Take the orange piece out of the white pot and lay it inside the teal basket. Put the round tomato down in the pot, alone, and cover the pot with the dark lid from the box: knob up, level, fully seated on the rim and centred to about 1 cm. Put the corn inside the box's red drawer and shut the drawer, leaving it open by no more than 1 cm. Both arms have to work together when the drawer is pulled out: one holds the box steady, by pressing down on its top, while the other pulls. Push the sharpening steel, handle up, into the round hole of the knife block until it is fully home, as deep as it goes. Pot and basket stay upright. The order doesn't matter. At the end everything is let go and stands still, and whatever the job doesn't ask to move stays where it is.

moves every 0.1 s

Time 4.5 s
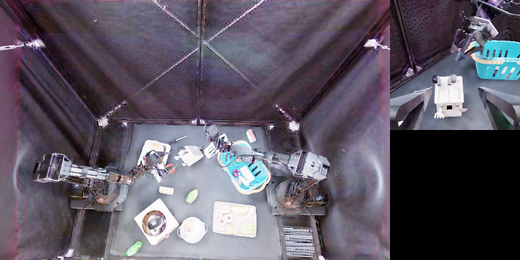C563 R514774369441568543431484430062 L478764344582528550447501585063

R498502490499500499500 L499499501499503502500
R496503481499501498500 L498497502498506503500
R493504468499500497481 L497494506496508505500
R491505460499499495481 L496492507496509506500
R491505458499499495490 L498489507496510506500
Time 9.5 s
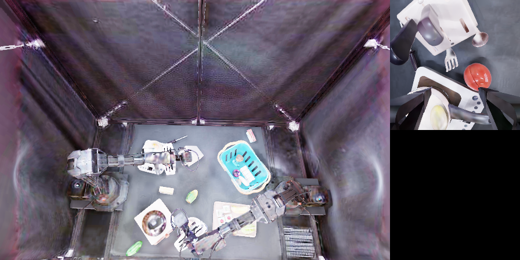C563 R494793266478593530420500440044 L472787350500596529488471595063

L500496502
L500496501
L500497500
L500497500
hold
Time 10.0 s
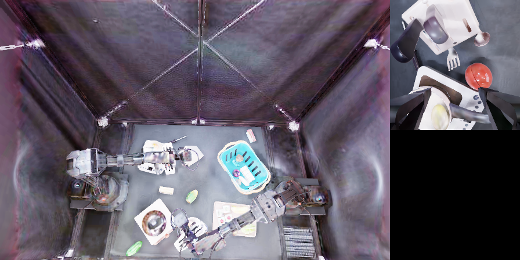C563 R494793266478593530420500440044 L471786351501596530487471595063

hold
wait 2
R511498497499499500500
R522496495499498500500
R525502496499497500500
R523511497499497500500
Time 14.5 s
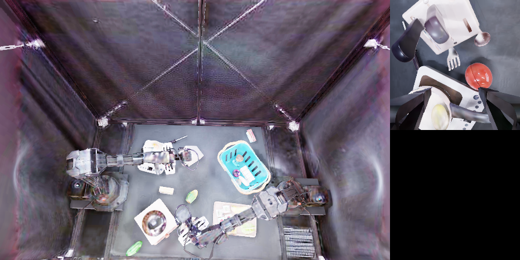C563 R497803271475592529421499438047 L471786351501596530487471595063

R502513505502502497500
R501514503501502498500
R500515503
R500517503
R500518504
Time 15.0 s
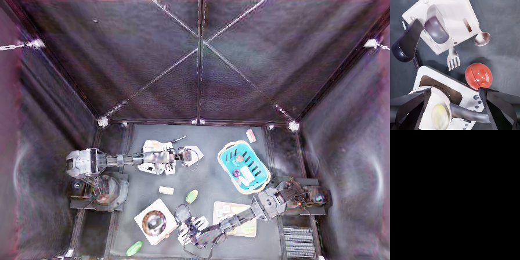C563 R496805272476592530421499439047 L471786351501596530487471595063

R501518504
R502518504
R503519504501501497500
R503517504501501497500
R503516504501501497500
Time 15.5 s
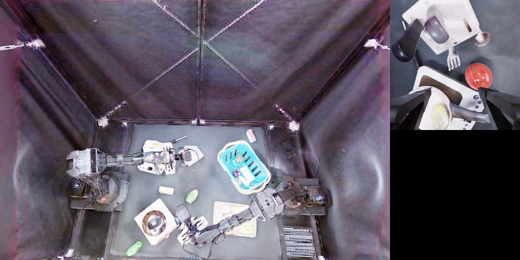C563 R496807272476592530421499439047 L471786351501596530487471595063

R503513503
R504513504
R504512504
R503512503
R503509503
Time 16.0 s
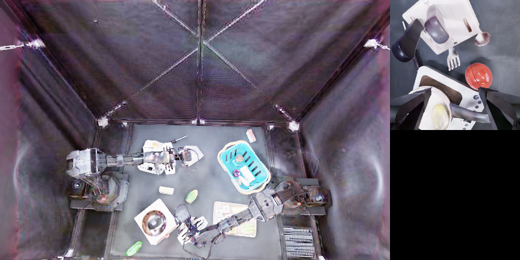C563 R496809272477593530421500439047 L471786351501596530487471595063

R502506502
R501504502
R501502502
R501502502
R501502502
R501502502
R501502502
R501502502
R501502502
R501501502
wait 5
R500500501500500500460
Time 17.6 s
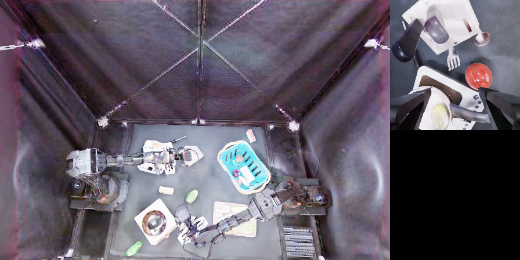C563 R497810273478593530420501440042 L471786351501596530487471595063

R499500501500500500460
R498497498500500501464
R498497497500499501465
R498497497500499501466
R498497497500499501466
R499498497
R499498498
R499498497
R499498497
R499498497
R499498497
R499498498
R499498499
R499498499
R499498499
R499498499
R499498499
R499498499
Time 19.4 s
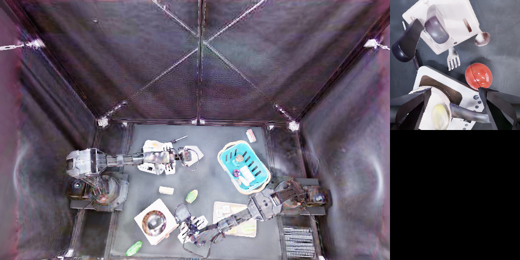C563 R497811273478593531420501440034 L471786351501596530487471595063

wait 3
R502489495
R505478491
R509460483
R511444475
R515440479
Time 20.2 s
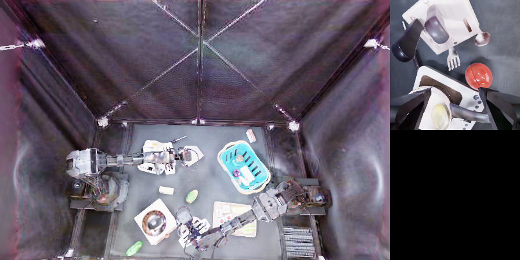C563 R499799269479592532420502440034 L471786351501596530487471595063

R517443485498499501490
R521455504497500500490
R525463519496500500490
R528477530496500499490
R527488537496501498490
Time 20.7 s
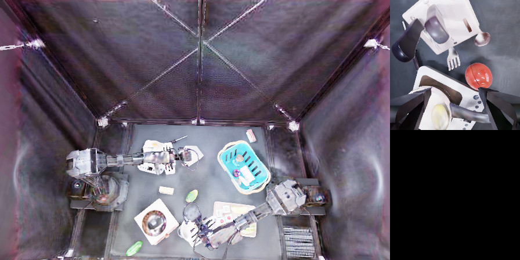C563 R508781271478594527421499439034 L471786351501596530487471595063

R526494539496501498490
R518498526
R518498525
R522500528498499498490
R526497535497499498490
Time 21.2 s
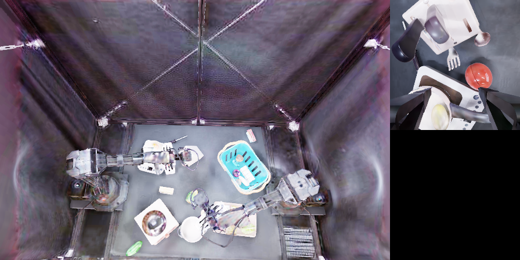C563 R516778284478595524421497438034 L471786351501596530487471595063

R518500527497501498490
R519500526497501498490
R523501528497500497490
R525499533497500498490
R518502526498501498490
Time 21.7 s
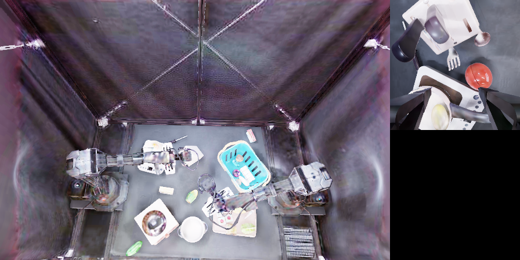C563 R524775297479596520421495439034 L471786351501596530487471595063

R519503525497501498490
R523502527497500497490
R526501534496501497490
R519502525497501497490
R519503524497501497490
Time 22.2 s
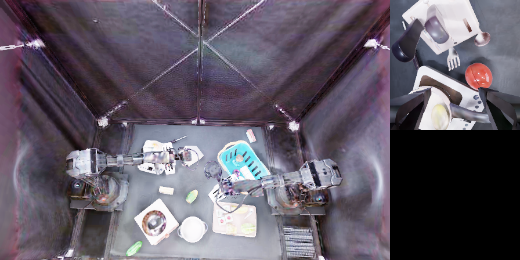C563 R531772308479596516421494439034 L471786351501596530487471595063

R523504526497500497490
R526502533496501497490
R519504525497502497490
R519504523497501497490
R522504524496500497490
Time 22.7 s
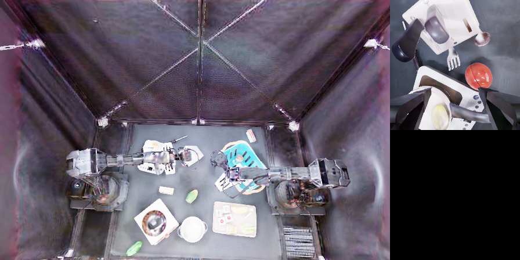C563 R539770320480597513422492438034 L471786351501596530487471595063

R526502532495501497490
R519505524496502497490
R519505522496502497490
R521505523495500497490
R525503531495501497490
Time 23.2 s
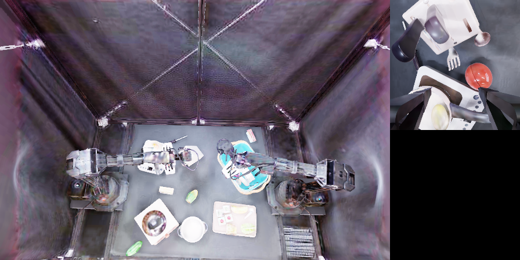C563 R547767332481598509422490438034 L471786351501596530487471595063

R519505522496502497490
R518507521496501497490
R520508523495500497490
R520509525495501497490
R518515524495502497490
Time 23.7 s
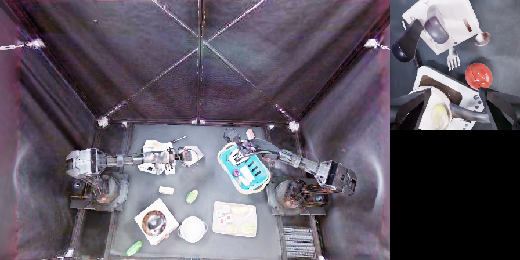C563 R555767345482598507422490438034 L471786351501596530487471595063

R516521521494501497490
R511532516494501498490
R507541511495502497490
R501548503496501498490
R498552498496500498490
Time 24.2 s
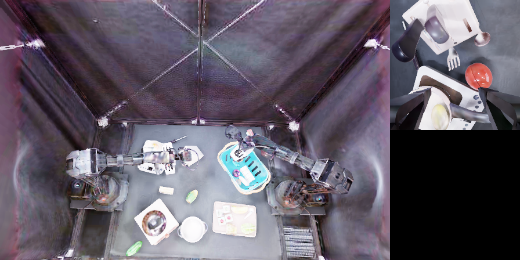C563 R557777351482598505422489439034 L471786351501596530487471595063

R499540496496500497490
R499540496496501497490
R499543494496500497490
R500538493497500498490
R500535493497500498490
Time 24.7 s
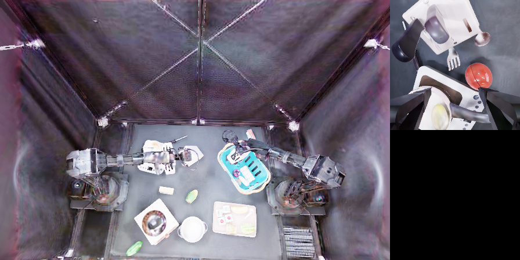C563 R556790352482598505422489439034 L471786351501596530487471595063

R501533493497500498490
R502533493496500497490
R502529493496500497490
R502526493497500497490
R504520493497500498490
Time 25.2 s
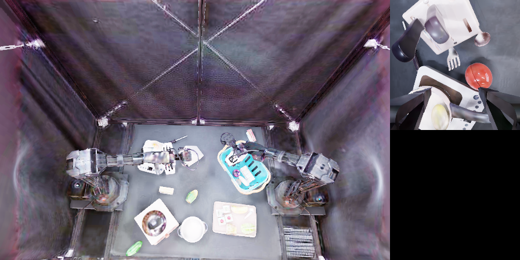C563 R554797351482598504422489439034 L471786351501596530487471595063

R504518493497501497490
R505519493497501497490
R505521493496501497490
R504521493496501498490
R505521493497501497490
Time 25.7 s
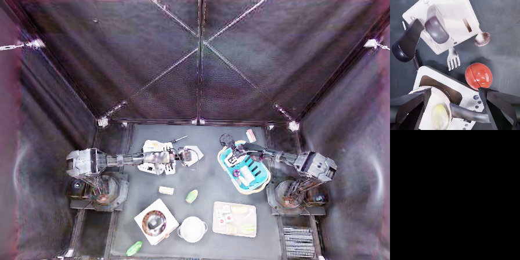C563 R554801351482598504422488439034 L471786351501596530487471595063

R506517493497500497490
R506515493497500497490
R506513494497501497490
R506513493497501497490
R506512493497501497490
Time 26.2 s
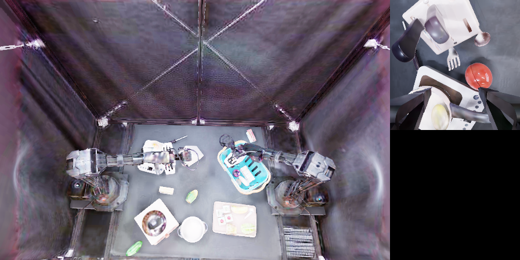C563 R554802351482598504422489439034 L471786351501596530487471595063

R506512493497500497490
R504509495497501498490
R503505497
R502503498
R501501499
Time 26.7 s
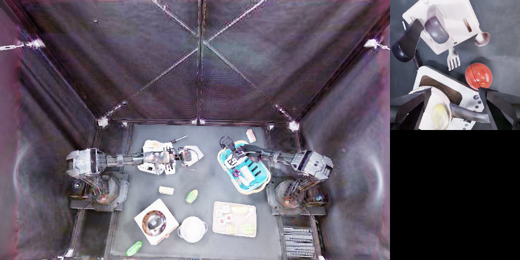C563 R555805349485599502421489439034 L471786351501596530487471595063

R500500500
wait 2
R500500501500500500514 L499506493499501497500
R501500501500500500512 L498512486497502495500
R501490501500500500509 L496520476495505492500
R502480501 L495527469493506491500
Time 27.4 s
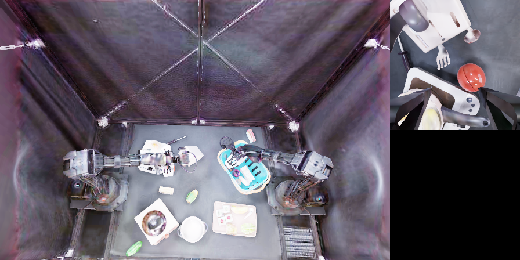C563 R556804348486599500421489439045 L471790347508596526487475596063

R501479502 L497521475495505493500
R499468506502500502500 L498518486497503496500
R500460507502500502500 L499518493498502498500
R500453507502501503500 L499518496
R501452507503501503500 L499521499
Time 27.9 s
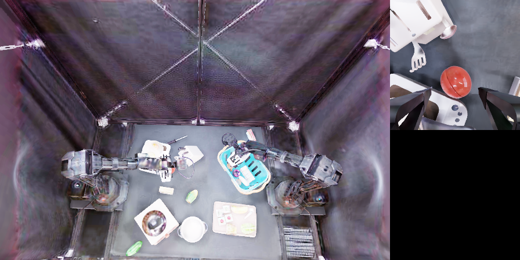C563 R558792348487599499422489439045 L471797342516596522490480597063

R501451507503500503500 L498524500
R500455506503500503500 L497523502
R500458506504499504500 L497523503
R500462505505498504500 L497523503
R499467505506497505500 L497521503
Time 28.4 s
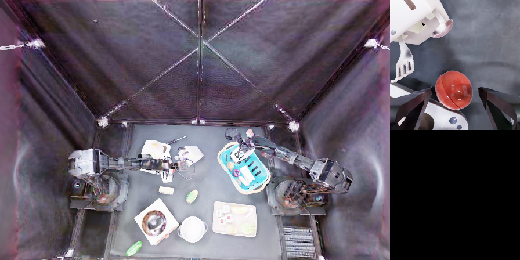C563 R559777349485599502423489438045 L472805343516596521490480597063

R497471505508495506500 L497519502
R495474504509494508500 L496516501
R495479504509494507500 L496513500
R493484502511492508500 L496509500
R492488500513490510500 L496507500
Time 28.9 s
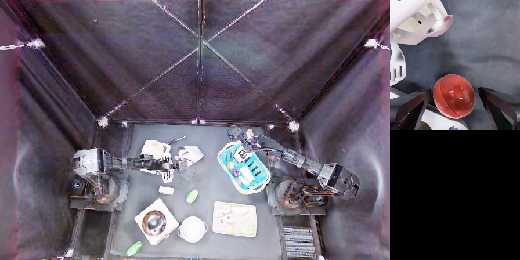C563 R558769350475596512429490430045 L472808344516596521490480597063

R492491498515488511500 L496506499
R492492499516488512500 L496506498
R492492499516488511500 L496506498
R492492498515488511500 L496504499
R493494498513490509500 L498502499
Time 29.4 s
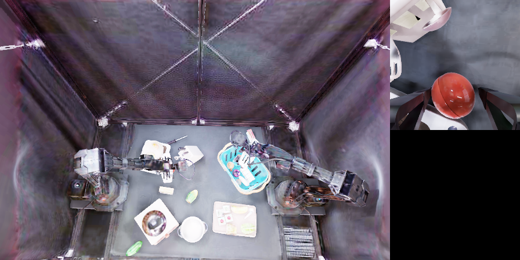C563 R555767349457586526444497417045 L471809344515597521490480598063

R494494499510492508500
R496496500506495505500
R497497501503498502500
R498498501
R498498500
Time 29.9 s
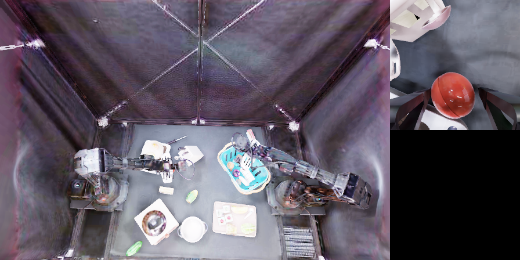C563 R555766349452583529448500415045 L471810344515597521490480598063

R498498500
R498498499
R498499500
R498498500
hold
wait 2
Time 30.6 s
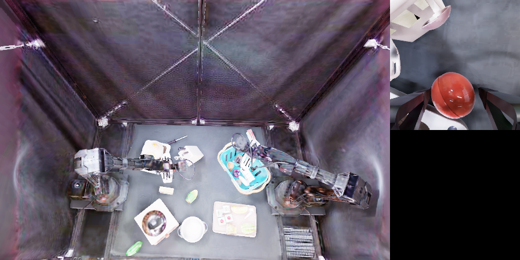C563 R554766349452582529449500414045 L471810344515597521490480598063

L500500500500501500460
L500500500500501500460
L500500500500500500460
L500500500500501500460
L500500500500501500460
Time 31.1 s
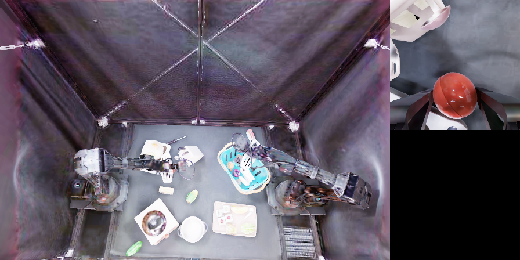C563 R554766349452582529448500414045 L471810344515597521490480598051

L500500500500500500460
hold
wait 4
L502491499
L503481498
L507466496
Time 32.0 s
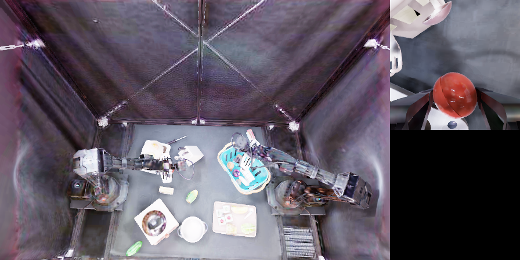C563 R554766349451582530448500414045 L470807343512597520490481598051

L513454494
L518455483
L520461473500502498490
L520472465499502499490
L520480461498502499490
